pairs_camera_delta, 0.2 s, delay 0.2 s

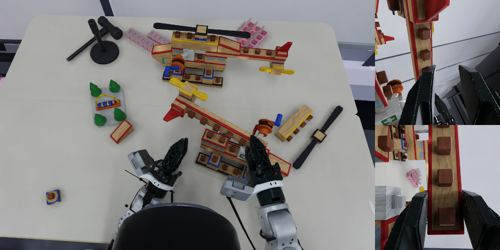R 137 40 552, -21 -86 46, 4 -48 -88, 31. L -10 39 560, 48 -86 -16, -27 2 -96, 24. Camera 700, 0 -42 -91

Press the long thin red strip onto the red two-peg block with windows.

R: position x=-9 y=-16 z=-4 rotation rx=-12.9 ry=-7.4 rz=-0.8 grip=-31 | L: position x=+0 y=+0 z=+0 grip=+1
